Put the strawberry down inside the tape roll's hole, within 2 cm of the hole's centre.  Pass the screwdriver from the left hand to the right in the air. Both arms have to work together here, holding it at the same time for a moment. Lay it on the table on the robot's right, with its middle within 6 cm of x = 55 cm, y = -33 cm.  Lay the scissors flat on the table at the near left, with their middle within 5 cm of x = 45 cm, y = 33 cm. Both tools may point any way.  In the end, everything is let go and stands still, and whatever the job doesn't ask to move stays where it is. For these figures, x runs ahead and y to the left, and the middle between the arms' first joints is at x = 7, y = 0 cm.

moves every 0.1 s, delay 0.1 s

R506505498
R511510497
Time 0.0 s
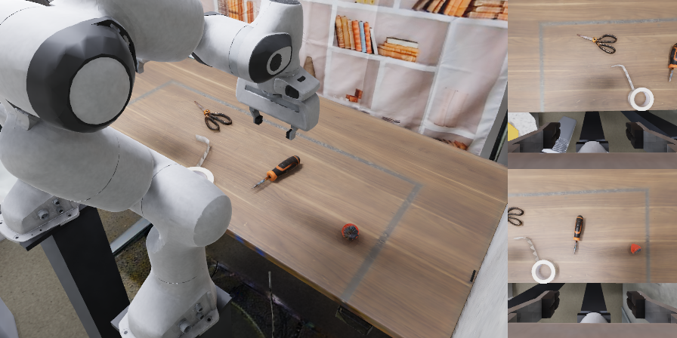C541 R514640443498600500579501439078e446552352 L415639516499600498578500438078e345552426

R522519493
R531529490
R535534488
R538538487
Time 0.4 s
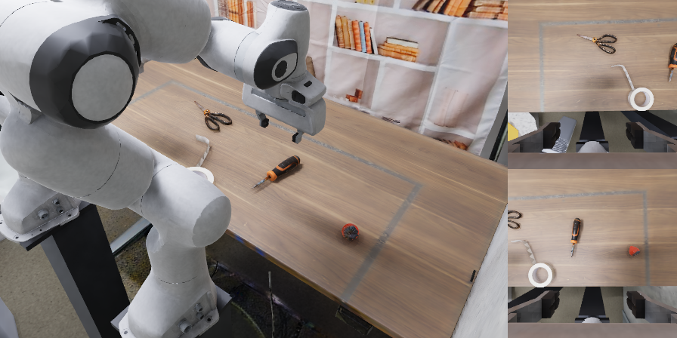C541 R521644441499600502578502438078e449550355 L415639516499600498578500438078e345552426

R539539487497498500500
R540540488497498500500
R540540488497498500500
R540540488498498500500
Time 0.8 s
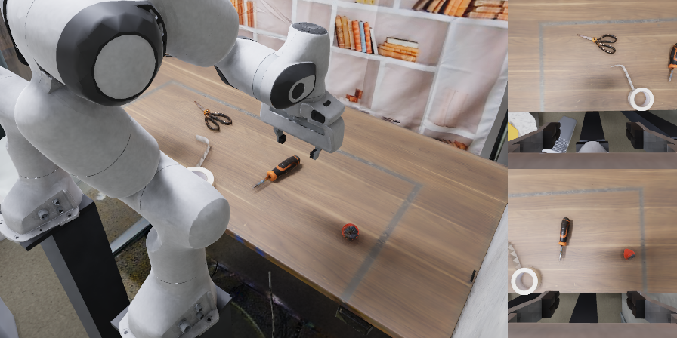C541 R530653438500600502579502438078e455547362 L415639516499600498578500438078e345552426

R542539488498498500500
R543538489497498501500
R544538489497498501500
R545539490497498500500
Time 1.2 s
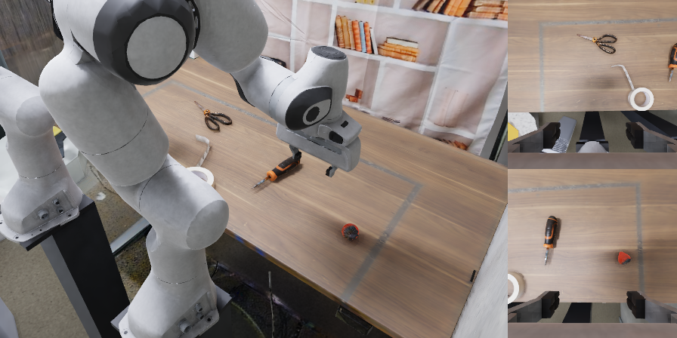C541 R539662435500600503579502439078e464546371 L415639516499600498578500438078e345552426

R545540490497499500500
R545540490497499501500
R544540490497499501500
R534531494
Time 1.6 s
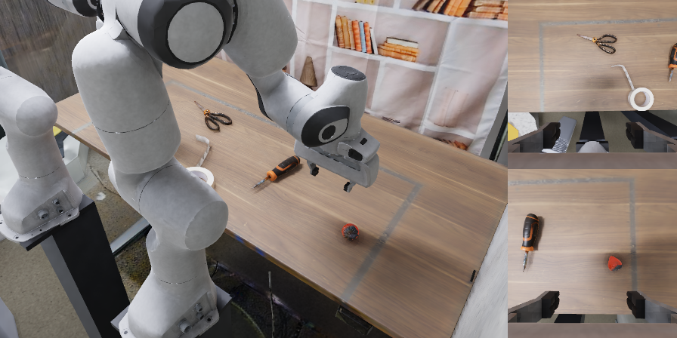C541 R551671431501600502579500439078e475546380 L415639516499600498578500438078e345552426

R531529495
R528527496
R527525496
R525523495
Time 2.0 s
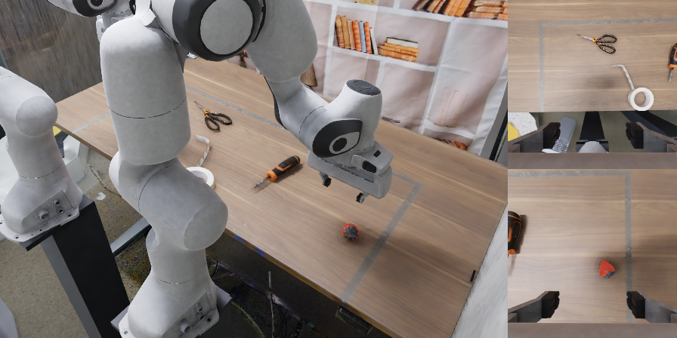C541 R558678430501600501580500439078e483548388 L415639516499600498578500438078e345552426

R523521495
R520519496
R517516496
R515515497
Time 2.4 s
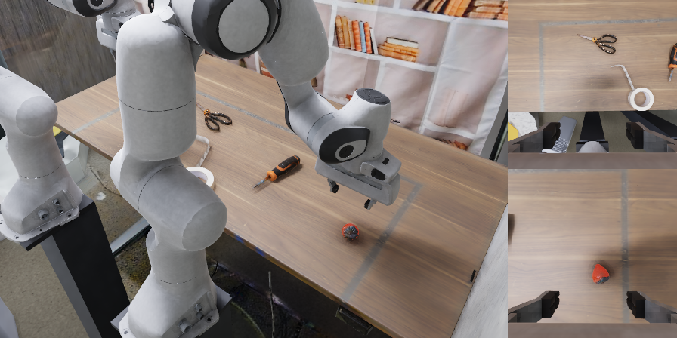C541 R563683428501600500580500440078e489550392 L415639516499600498578500438078e345552426

R514514497
R513514497
R513514497
R511512498
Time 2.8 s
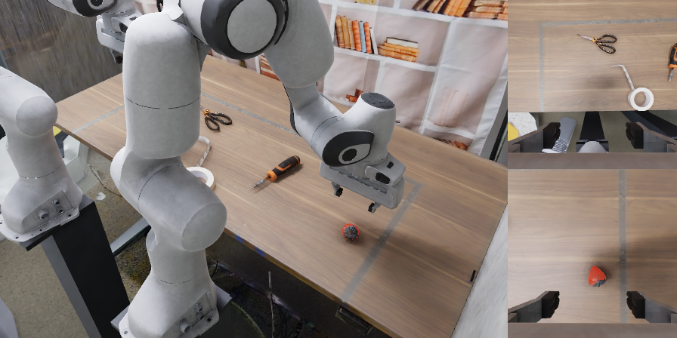C541 R566685428501600500580500440078e491551394 L415639516499600498578500438078e345552426

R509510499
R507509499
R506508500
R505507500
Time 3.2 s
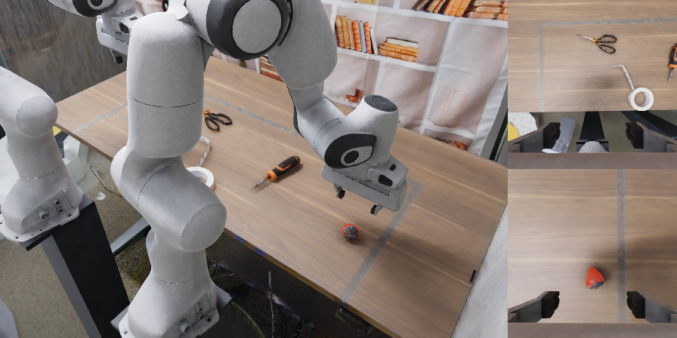C541 R567686427500600500580500440078e492552395 L415639516499600498578500438078e345552426

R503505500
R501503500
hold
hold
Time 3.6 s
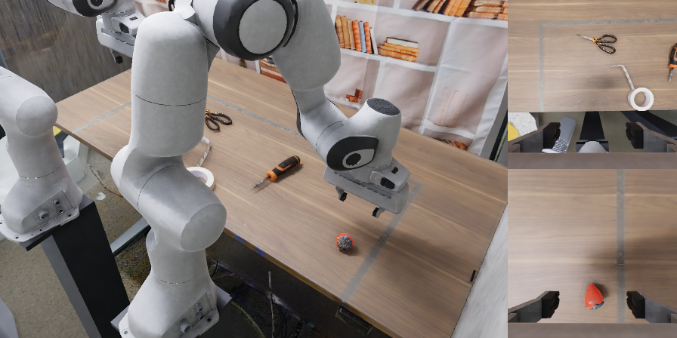C541 R568688427500600499580500440078e494553397 L415639516499600498578500438078e345552426

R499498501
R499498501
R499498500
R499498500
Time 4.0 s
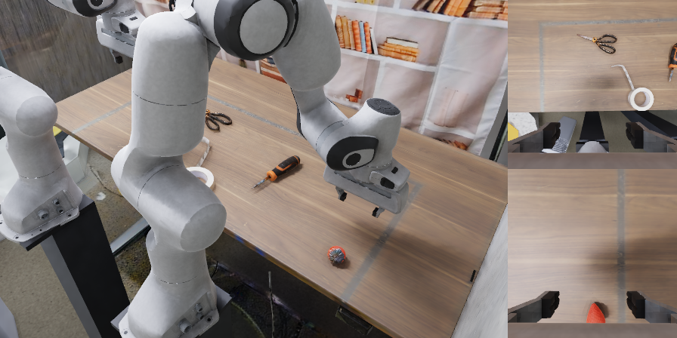C541 R568688427500600499580500440078e494553397 L415639516499600498578500438078e345552426

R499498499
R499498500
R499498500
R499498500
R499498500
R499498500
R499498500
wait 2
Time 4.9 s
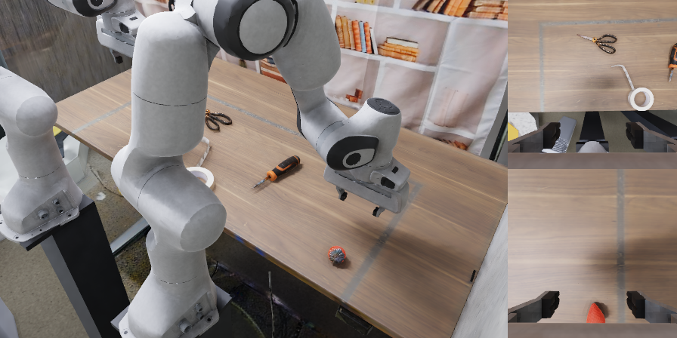C541 R568687427500600500580500440078e494553397 L415639516499600498578500438078e345552426

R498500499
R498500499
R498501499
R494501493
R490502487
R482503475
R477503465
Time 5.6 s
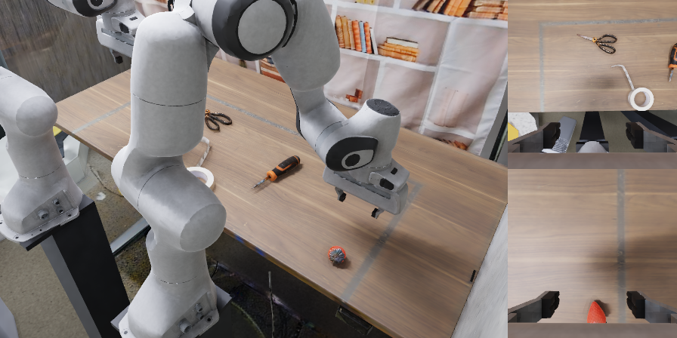C541 R566688425499600499579500439078e493553395 L415639516499600498578500438078e345552426

R476503462
R474504459
R473505458
R474506459500497498500
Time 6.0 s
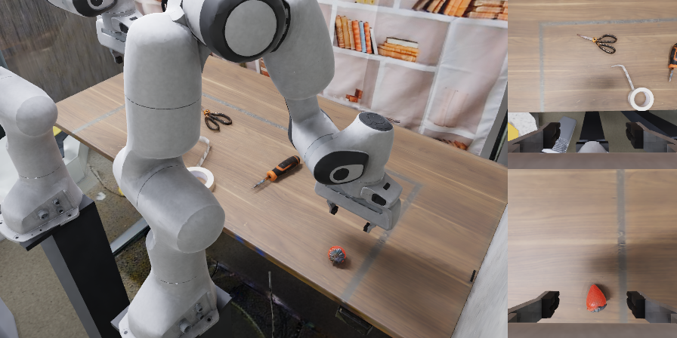C541 R559690414498600500579501438078e491551392 L415639516499600498578500438078e345552426

R479516468500497498500
R485527477500497498500
R492531487
R497534494
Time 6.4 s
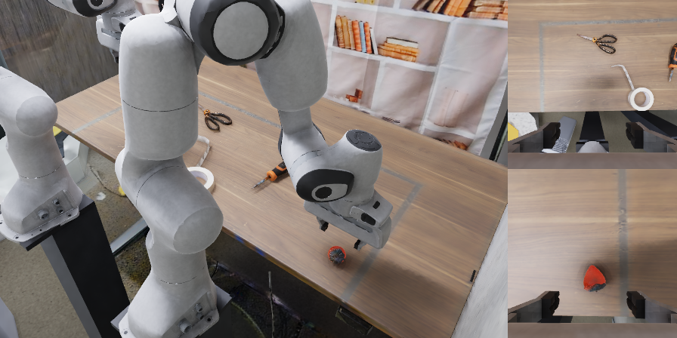C541 R554694407499600501579501439078e491551390 L415639516499600498578500438078e345552426

R501532497
R504529499
R506525499
R508522500
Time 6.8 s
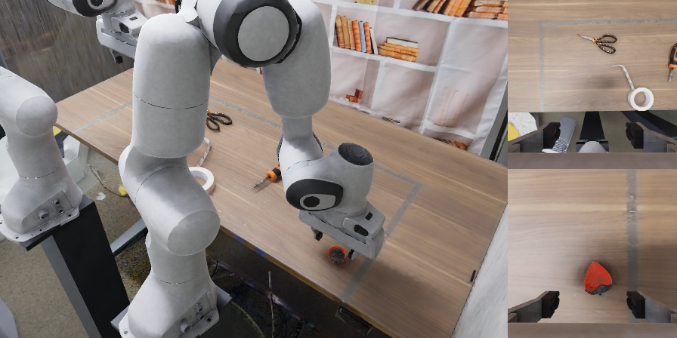C541 R552701406500600501580501440078e497553393 L415639516499600498578500438078e345552426

R509521500
R509520500
R508517500
R508514500
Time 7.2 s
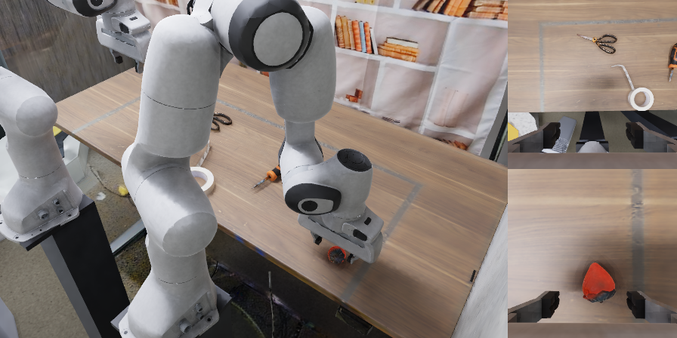C541 R552705405499600501580501440078e501556395 L415639516499600498578500438078e345552426

R508511500499500500495
R508509500499500499495
R507508500499499499493
R507507500499499499493
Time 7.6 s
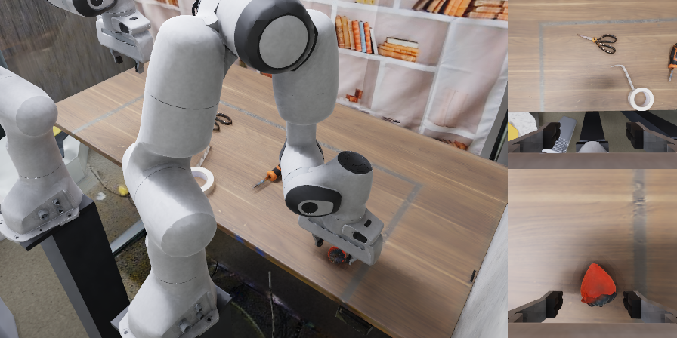C541 R552705405500600500580501440069e503557396 L415639516499600498578500438078e345552426

R506507500499499500493
R504506500500500500496
R503504500500500500493
hold
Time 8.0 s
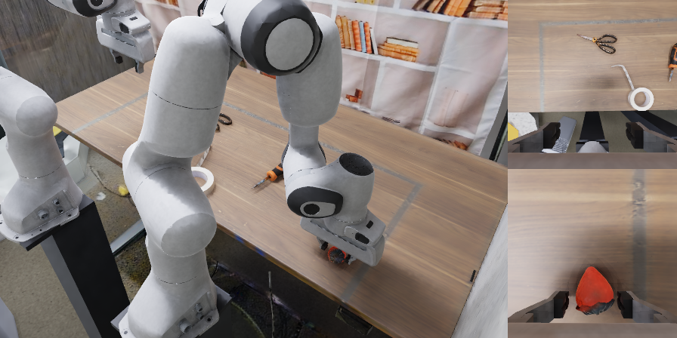C541 R554707405500600500580500440050e504558397 L415639516499600498578500438078e345552426

hold
R499498500
R499497500
R499497500
R499497500500500500495
R499497500500500500495
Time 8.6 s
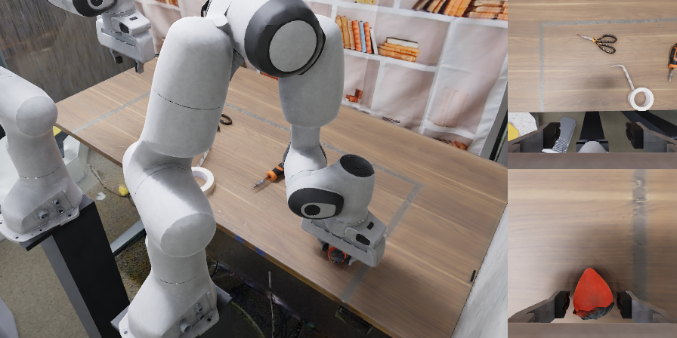C541 R554708405500600500580500440052e505559397 L415639516499600498578500438078e345552426

R499497500
R499497500
R499497500
R499497500
